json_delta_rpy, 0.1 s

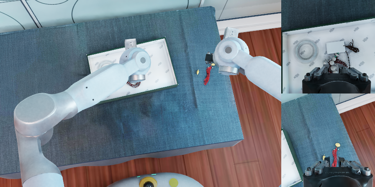R 544 -312 128, 27 -7 -96, -34 -94 -3, 20. L 579 11 50, 25 7 -97, -3 -100 -8, 21. Camera 133 25 1274, 28 -4 -96, -14 -99 0

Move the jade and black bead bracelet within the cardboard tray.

{"right": {"grip": 0.19}, "left": {"position": {"x": 1.1, "y": 0.4, "z": -2.9}, "grip": 0.20}}
